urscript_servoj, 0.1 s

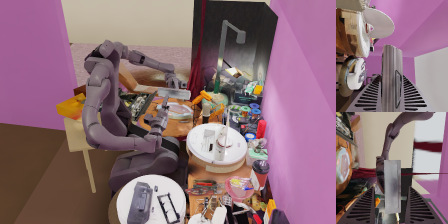R joints -87 -67 -22 -106 -53 55 -35, 348 -16 391, 14 98 14, -1 -13 99, 84. L joints 84 62 17 -91 -125 67 -40, 398 83 399, 21 -96 18, 3 19 98, 50. Camera 505 -1552 1370, -8 82 -56, 99 10 0
servoj([-1.5213, -1.1643, -0.3838, -1.8517, -0.9241, 0.9542, -0.6097]) # right
rq_move(76) # right
servoj([1.4730, 1.0903, 0.2934, -1.5917, -2.1802, 1.1698, -0.6993]) # left
rq_move(149) # left

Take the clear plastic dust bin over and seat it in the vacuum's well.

servoj([-1.4957, -1.1198, -0.4116, -1.8983, -0.8780, 0.9122, -0.5053]) # right
rq_move(75) # right
rq_move(175) # left
